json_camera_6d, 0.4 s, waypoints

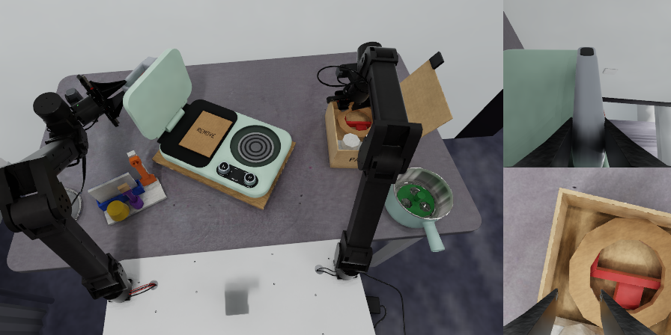R 301 -184 935, -1 27 96, 99 -13 5, 34. L -345 -218 813, 73 -62 29, -12 -54 -84, 24. Camera 865, -1 -50 -87
{"right": {"position": [0.301, -0.184, 0.935], "rotation": [-0.142, -0.952, 0.270, 0.990, -0.132, 0.052], "gripper": 0.034}, "left": {"position": [-0.345, -0.218, 0.813], "rotation": [-0.672, -0.574, 0.468, -0.124, -0.536, -0.835], "gripper": 0.024}}

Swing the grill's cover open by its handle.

{"right": {"position": [0.301, -0.184, 0.934], "rotation": [-0.142, -0.954, 0.263, 0.990, -0.131, 0.060], "gripper": 0.034}, "left": {"position": [-0.360, -0.221, 0.824], "rotation": [-0.669, -0.501, 0.549, -0.216, -0.575, -0.789], "gripper": 0.044}}
